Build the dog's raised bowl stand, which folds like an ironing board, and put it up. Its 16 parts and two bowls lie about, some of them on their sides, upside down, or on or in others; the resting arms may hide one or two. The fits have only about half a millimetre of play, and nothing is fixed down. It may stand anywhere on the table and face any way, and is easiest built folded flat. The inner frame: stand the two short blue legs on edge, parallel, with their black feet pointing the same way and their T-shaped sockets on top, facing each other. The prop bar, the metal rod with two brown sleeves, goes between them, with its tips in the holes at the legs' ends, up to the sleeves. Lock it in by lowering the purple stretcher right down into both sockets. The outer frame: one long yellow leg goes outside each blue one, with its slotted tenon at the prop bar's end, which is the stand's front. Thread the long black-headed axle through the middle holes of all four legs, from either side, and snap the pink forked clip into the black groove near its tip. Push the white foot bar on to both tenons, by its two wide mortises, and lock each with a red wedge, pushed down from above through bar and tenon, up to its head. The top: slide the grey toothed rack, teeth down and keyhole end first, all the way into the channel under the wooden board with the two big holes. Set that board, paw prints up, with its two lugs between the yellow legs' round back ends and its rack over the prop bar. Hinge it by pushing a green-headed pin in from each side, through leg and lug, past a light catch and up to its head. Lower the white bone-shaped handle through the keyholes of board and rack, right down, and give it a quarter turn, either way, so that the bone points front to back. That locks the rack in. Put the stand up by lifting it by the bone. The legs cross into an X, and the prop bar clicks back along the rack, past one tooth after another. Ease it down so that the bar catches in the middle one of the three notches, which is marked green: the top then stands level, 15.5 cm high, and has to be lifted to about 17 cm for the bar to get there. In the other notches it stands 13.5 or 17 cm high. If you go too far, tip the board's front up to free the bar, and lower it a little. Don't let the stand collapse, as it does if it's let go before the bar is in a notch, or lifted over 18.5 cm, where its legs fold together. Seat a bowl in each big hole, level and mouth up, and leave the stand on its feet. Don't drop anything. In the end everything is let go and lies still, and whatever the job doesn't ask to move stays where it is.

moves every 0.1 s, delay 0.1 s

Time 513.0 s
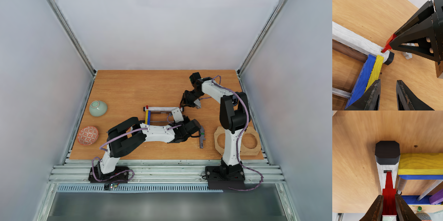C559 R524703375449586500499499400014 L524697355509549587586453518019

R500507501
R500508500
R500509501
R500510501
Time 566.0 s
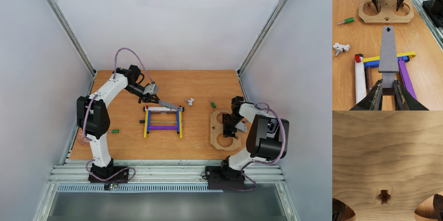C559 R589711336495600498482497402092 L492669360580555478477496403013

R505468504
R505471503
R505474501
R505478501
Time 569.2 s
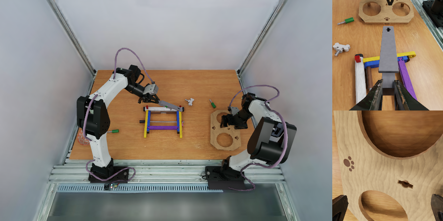C559 R591702335483599499599517504088 L492669360580555478477496403013

R503491506510467503500
R503492506510468503500
R502492506510468503500
R502492506510468503500
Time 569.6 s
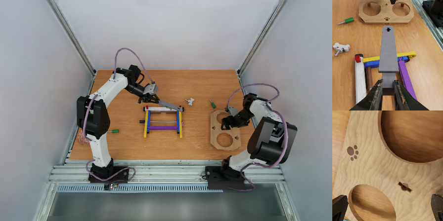C559 R591702335481598500593518532088 L492669360580555478477496403013

R502492505510468503500
R502492505510468503500
R502492505510468503500
R502492505510468503500
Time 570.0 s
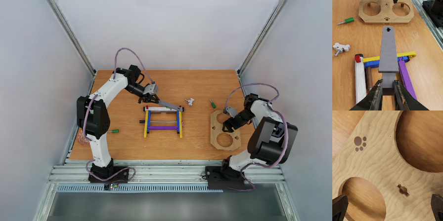C559 R591702335479598501580516557088 L492669360580555478477496403013

R502492506511468503500
R502491506511468503500
R502491506511468503500
R501491506511468503500
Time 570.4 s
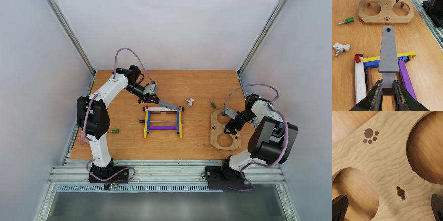C559 R592702335477597502561513578088 L492669360580555478477496403014

R502492505511469504500
R501492505512469504500
R501491505512469504500
R501491505512469503500
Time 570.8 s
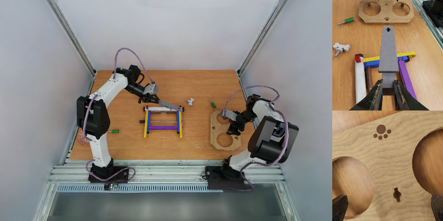C559 R592702335475597503540508591088 L492669360580555478477496403013

R501491505510476503500
R501492505507484503500
R501492505505491503500
R500492505504495502500
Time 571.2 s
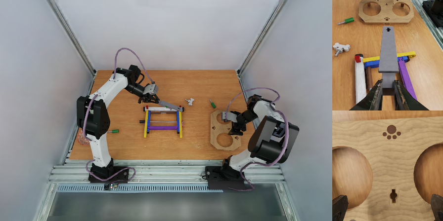C559 R592702335473596504520502598088 L492669360580555478477496403014

R500491504503497502500
R501491504503498502500
R501492504502498502500
R500495502
